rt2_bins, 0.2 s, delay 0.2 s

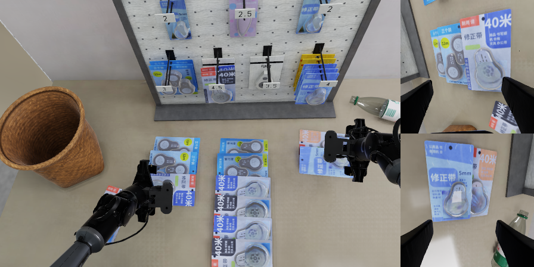R 396 -308 115, 38 -2 -93, 92 -6 38, 83. L 276 238 123, 55 -11 -82, -83 5 -56, 89. Camera 4 -2 927, 48 13 -87, 8 -99 -11

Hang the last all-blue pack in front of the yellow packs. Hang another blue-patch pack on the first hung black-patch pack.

0 130 128 129 128 126 127 44 128 128 128 128 128 127 27
